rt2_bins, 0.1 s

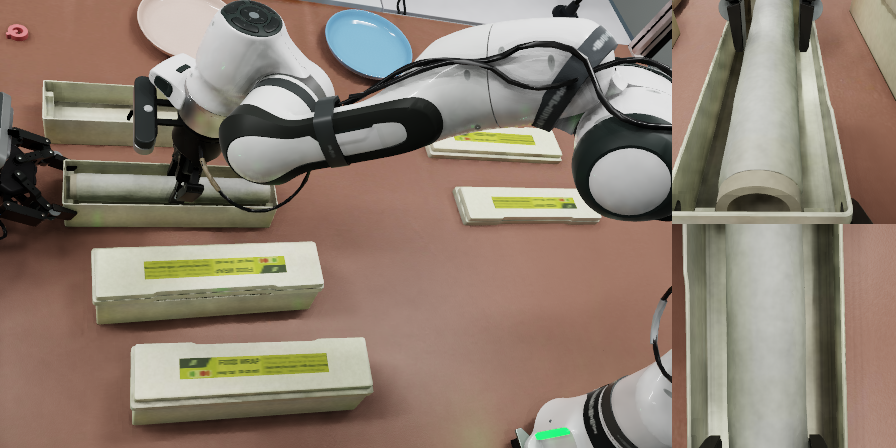R 449 67 57, 0 15 -99, 100 0 0, 47. L 449 216 32, 1 -87 -49, -100 0 -1, 81. Camera -113 183 892, 48 -36 -80, -17 -93 32

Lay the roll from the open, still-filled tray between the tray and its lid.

0 128 128 126 128 128 128 120 128 128 128 128 128 128 140
